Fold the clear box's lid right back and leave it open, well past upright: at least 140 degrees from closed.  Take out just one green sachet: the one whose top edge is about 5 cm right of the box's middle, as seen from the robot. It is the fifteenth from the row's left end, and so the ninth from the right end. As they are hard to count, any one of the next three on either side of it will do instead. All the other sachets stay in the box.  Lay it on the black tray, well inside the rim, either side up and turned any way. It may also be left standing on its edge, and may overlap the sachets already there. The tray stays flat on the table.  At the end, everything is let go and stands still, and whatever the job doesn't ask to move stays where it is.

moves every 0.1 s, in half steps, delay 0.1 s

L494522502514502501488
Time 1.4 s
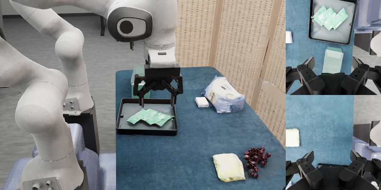C529 R509608423499600501400499493085e392521413 L497607546500600497401500489085e379521537

L488546503530506500488
L484560501538506499479
L482558503536506499488
L483550509534506501477
L486552505536506501486
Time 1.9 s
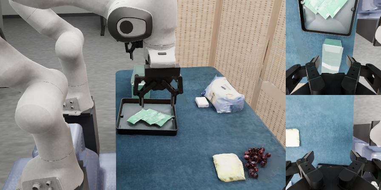C529 R509608423499600501400499493085e392521413 L494618547500597523400501495061e379522533

L488556503536506499476
L488556503536506499484
L488554505536506499476
L488552505536506501482
L490550503532504500479
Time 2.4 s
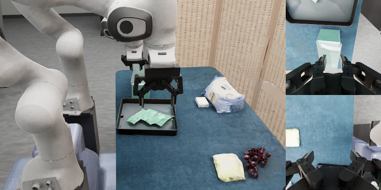C529 R509608423499600501400499493085e392521413 L489632548502585553400502501028e384520526

L492542503526504500488
L496532502520504499490
L498518502512502499500
L500516500510502499488
L500514502510502499488
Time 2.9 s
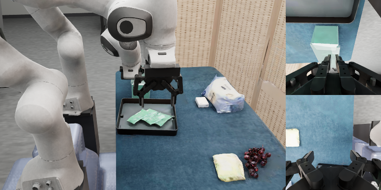C529 R509608423499600501400499493085e392521413 L487640549504573569400501505011e395517522

L496518500512502501489e540490503
L498516500510502501500e542490507
L500512500510500501500
L498514498508502501500
L498514500510502501499
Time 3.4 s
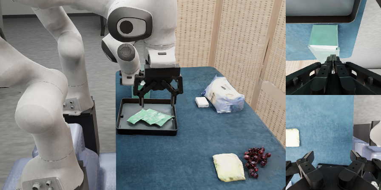C529 R509608423499600501400499493085e392521413 L486644549505567574400500506001e402516522

L500508500
hold
hold
hold
hold
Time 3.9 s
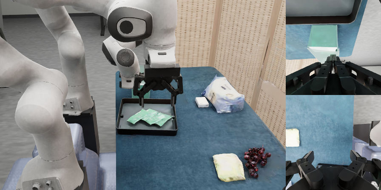C529 R509608423499600501400499493085e392521413 L486645549505564576400500507001e408515522

L500530504
L499560508
L499568510
L505546512
L511512515
L503506516
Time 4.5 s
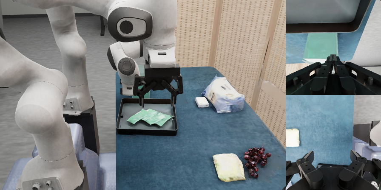C529 R509608423499600501400499493085e392521413 L486656552505564576400499507001e423514526

L499500512
L501496508
L504482504
L504470502
L510456499
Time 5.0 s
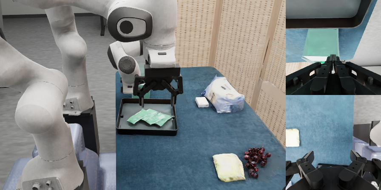C529 R509608423499600501400499493085e392521413 L487654555505564577400500507001e421514525

L516450497
L530446496
L542442497
L557452494
L561462494
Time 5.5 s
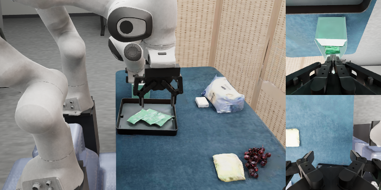C529 R509608423499600501400499493085e392521413 L495640554506564577400500507001e409515522

L542482497
L548496500
L558506496
L556506496
L554518502
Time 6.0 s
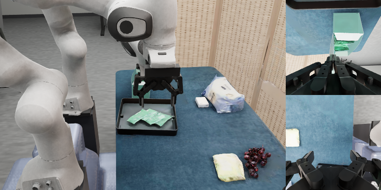C529 R509608423499600501400499493085e392521413 L510637553505565576400499507001e421514527

L554526506
L544526503
L542532505
L538534505
L518510505489494489499
